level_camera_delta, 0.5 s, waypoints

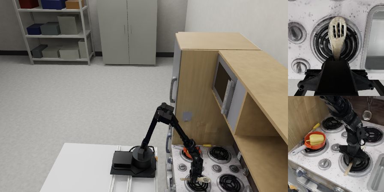R 247 922 687, 2 100 -1, -1 -1 -100, 13. Camera 970, 0 53 85, 100 0 0

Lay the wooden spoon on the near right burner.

R498515503500499502487
